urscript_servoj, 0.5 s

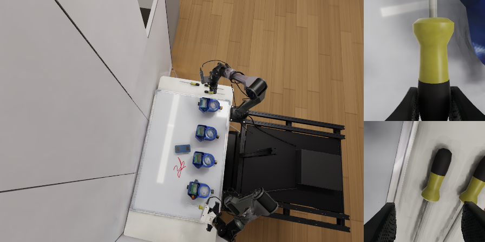R joints -36 87 -55 6 59 -55, 229 -451 126, 7 4 -100, 28 -96 -2, 46. L joints 53 58 -27 -25 63 74, 143 362 122, 28 -20 -94, -19 -97 15, 20. Camera 342 119 1288, 4 -24 -97, -99 -16 0
servoj([-0.6232, 1.5193, -0.9556, 0.1033, 1.0264, -0.9609]) # right
rq_move(139) # right
servoj([0.9300, 1.0117, -0.4684, -0.4442, 1.1068, 1.2957]) # left
rq_move(203) # left

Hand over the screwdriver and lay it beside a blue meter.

servoj([-0.6639, 1.6509, -0.9521, 0.0951, 0.9762, -0.8364]) # right
rq_move(138) # right
servoj([0.9768, 1.0520, -0.3546, -0.4242, 0.9673, 1.3938]) # left
rq_move(255) # left
